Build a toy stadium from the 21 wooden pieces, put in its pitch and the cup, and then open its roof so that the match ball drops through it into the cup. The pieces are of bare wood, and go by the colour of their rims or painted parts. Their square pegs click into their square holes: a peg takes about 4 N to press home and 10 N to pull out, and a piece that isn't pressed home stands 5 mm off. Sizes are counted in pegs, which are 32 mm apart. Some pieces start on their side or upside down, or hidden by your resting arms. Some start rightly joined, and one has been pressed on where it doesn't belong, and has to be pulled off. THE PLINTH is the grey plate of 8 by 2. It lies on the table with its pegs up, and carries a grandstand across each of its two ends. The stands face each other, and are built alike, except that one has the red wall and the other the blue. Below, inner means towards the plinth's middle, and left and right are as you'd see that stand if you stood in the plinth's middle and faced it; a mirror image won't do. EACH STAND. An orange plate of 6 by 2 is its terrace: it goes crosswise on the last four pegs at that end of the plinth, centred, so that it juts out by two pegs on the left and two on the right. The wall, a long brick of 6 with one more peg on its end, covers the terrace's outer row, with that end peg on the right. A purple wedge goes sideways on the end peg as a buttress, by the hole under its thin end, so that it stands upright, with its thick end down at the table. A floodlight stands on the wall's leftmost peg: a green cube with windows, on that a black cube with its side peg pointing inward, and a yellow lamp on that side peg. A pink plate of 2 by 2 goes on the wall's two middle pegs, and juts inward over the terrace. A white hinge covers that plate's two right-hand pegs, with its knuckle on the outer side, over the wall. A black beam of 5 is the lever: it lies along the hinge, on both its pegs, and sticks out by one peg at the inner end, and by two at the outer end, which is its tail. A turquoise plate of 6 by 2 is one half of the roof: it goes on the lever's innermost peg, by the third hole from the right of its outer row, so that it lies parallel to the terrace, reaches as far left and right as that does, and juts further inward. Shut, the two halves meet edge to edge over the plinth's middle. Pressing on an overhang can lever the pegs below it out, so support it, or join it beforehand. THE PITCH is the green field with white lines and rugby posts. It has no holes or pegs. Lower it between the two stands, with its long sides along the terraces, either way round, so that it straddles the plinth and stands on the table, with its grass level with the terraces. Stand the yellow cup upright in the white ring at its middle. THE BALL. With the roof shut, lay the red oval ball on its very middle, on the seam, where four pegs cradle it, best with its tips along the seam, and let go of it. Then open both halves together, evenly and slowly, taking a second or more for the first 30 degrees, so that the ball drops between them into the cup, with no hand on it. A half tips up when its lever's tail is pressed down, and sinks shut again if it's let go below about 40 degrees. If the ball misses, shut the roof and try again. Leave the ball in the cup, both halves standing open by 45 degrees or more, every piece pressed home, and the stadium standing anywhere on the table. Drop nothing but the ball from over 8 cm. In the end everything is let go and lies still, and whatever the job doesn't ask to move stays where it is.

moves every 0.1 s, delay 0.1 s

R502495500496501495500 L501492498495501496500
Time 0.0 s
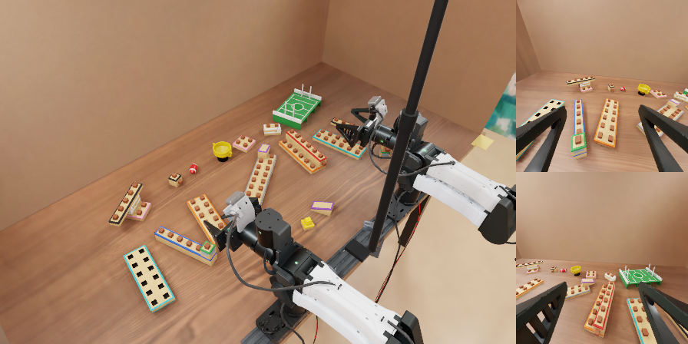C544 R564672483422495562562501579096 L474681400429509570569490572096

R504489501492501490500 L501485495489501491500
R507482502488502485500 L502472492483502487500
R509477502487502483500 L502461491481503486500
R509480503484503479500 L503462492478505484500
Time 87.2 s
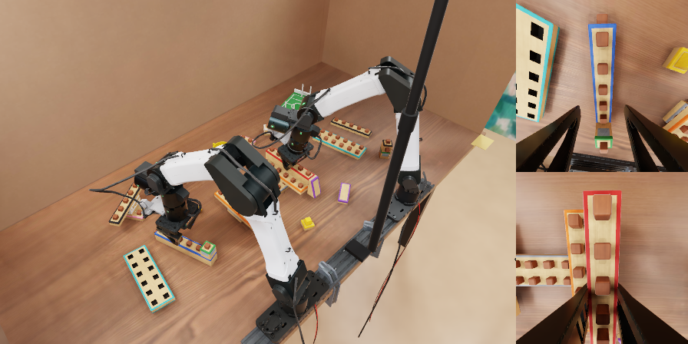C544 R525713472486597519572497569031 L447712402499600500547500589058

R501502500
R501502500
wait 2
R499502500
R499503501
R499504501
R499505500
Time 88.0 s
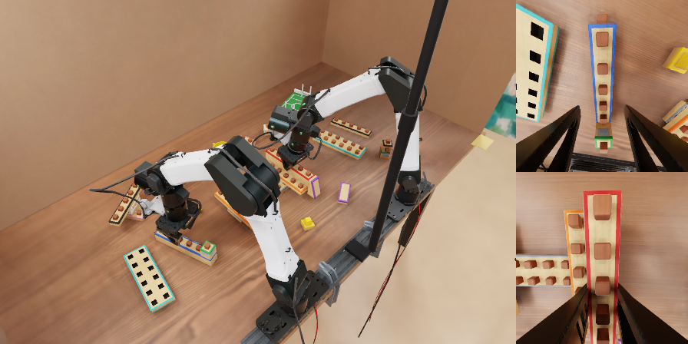C544 R525713472486597519572497569031 L447712402499600500547500589058

R501509500500500497490
R503514499499500496490
R503510500499499497490
R501505500500499498490
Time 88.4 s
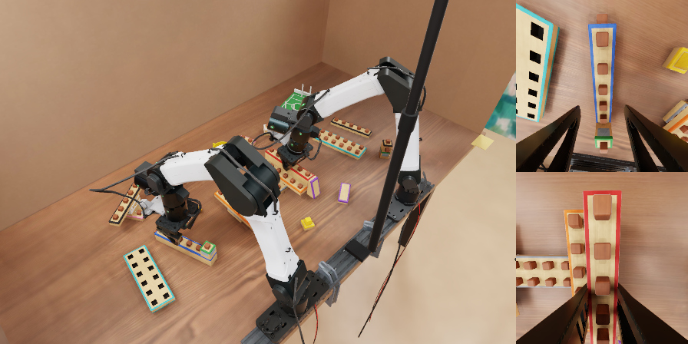C544 R524714472486597519572497569031 L447712402499600500547500589058

R501503500
R501503500
R501503500
R501503500
R501503500
R501503500
R501503500
R501503500
R501503500
R501503500
R501503500
R501502500
R501502500
R501502500
hold
R500504499500501499490
R500507498
R512517494498501494490
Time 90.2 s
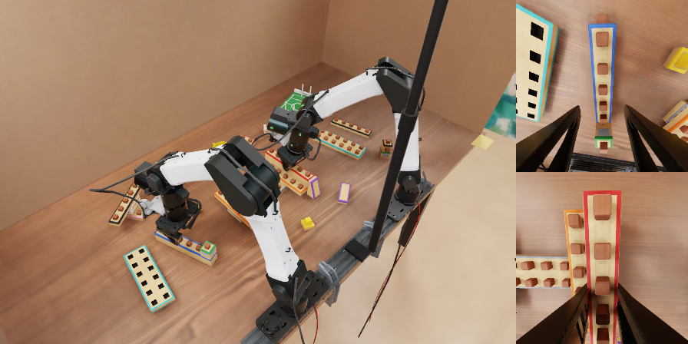C544 R524714473486597519572497570031 L447712402499600500547500589058

R523526491496501489490
R527529491496501488490
R536532487496501485490
R548540483494500480490
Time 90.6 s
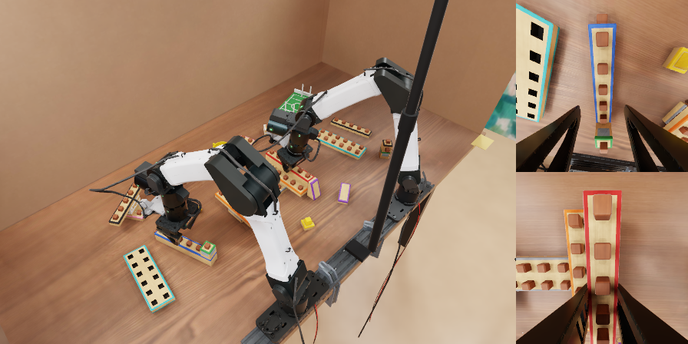C544 R525715472488598518572496569032 L447712402499600500547500589058

R549540484494500480490
R560548481492500476490
R560547481492500476490
R559546481492501476490
R559546481492500476490
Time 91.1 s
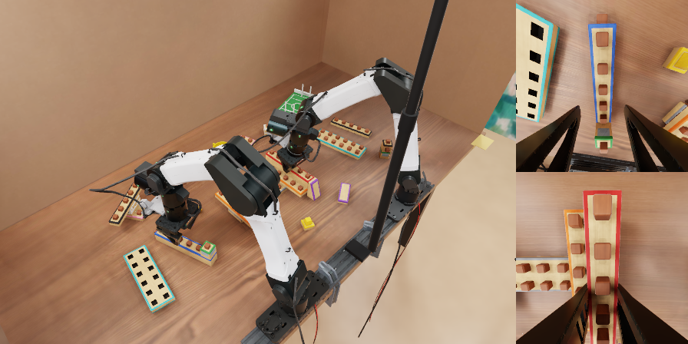C544 R525716472488597519572496569032 L447712402499600500547500589058

R559546481492500476490
R559545481492500476490
R559545481492500476490
R559545480492500476490
R559545480492500476490
R559545480492500476490
R559545481492500476490
R559545481492500476490
R559545481492500476490
R559545481492500476490
R500500500500500500490
hold
R504503499
R506505498
R505505498
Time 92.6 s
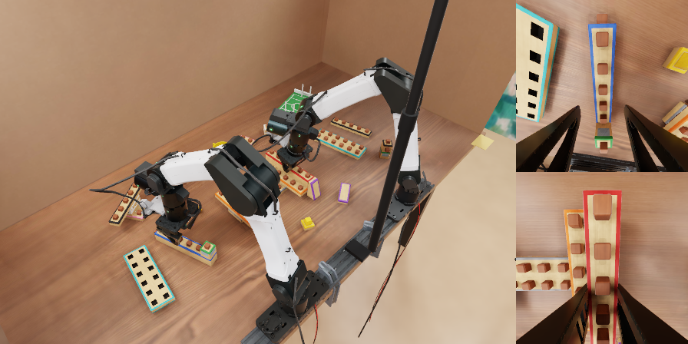C544 R525715472488597519572496569032 L447712402499600500547500589058

R516515493498500493490
R527524488497499489490
R529526487497499489490
R541534484496499484490
R552541481495499479490
R558545479494499476490
R557544479493499477490
R557544479493499477490
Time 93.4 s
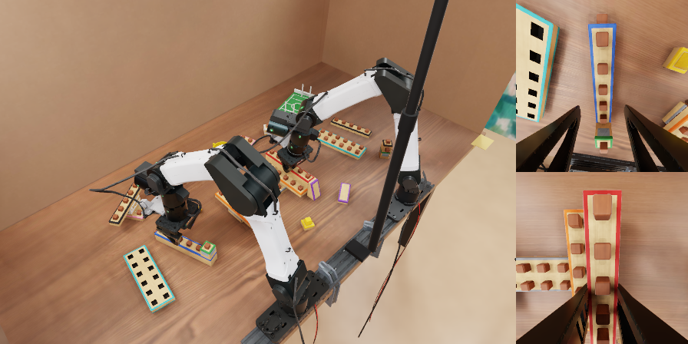C544 R525715472487597520572495569032 L447712402499600500547500589058

R557544479493499477490
R557544479492499477490
R557544479492499477490
R557544479492499477490
R557543479492499477490
R557543479492499477490
R557544479492499477490
R556543479492499477490
R557543479492499476490
R557543479492499477490
R556543479492499477490
R500500500500500500490
hold
R504503499
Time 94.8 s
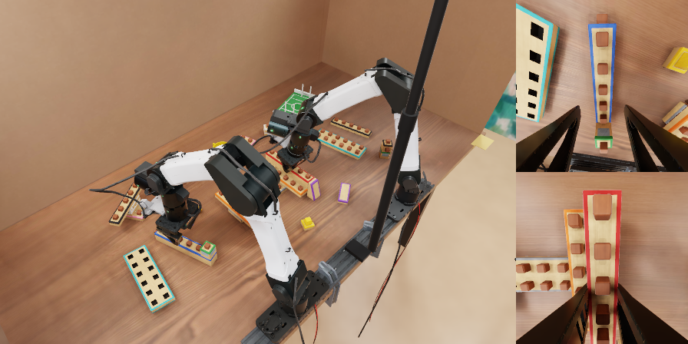C544 R525715472487597520572495569032 L447712402499600500547500589058

R504504498
R504504498
R516514494497500493490
R527523491495500488490
R532527489495500485490
R543535484493499481490
R555542479492499476490
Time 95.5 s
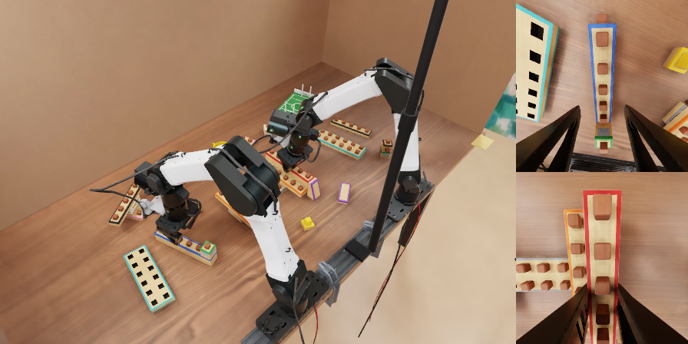C544 R525715472488597520572495569031 L447712402499600500547500589058

R564547477491499473490
R563547478491499473490
R563546478491499474490
R562544478491499474490
R562544478491499474490
R562545478491499474490
R562544478491499474490
R562544478491499474490
R562544478491499474490
R562544478491499474490
R562544478491499474490
R562544478491499474490
R562544478491499474490
R562544478491499474490
R500500500500500500490
hold
R505505498
R505506498
R505506498
R517515495497500492490
R529524492494500488490
R537530490493500484490
R549538483491499479490
R560545478490499475490
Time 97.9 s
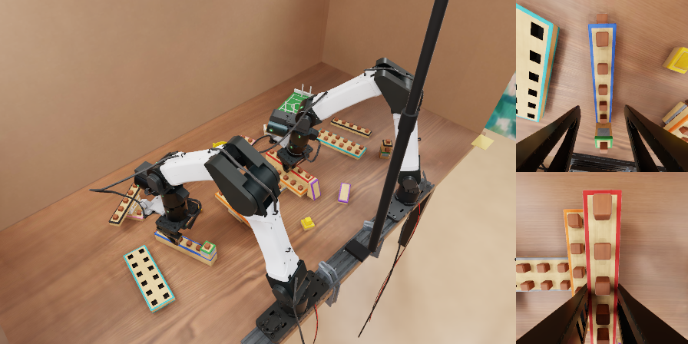C544 R525715472488597520572495569031 L447712402499600500547500589058

R558543479490499476490
R558543479491499476490
R558543479491499476490
R558542479491499476490
R558543479490499476490
R558543479490499476490
R558542479491499476490
R558542480491499476490
R558542480491499476490
R558542479491499476490
R558542479490499476490
R558543479490499476490
R558542479491499476490
R500500500500500500490
hold
R504503498
R504504498
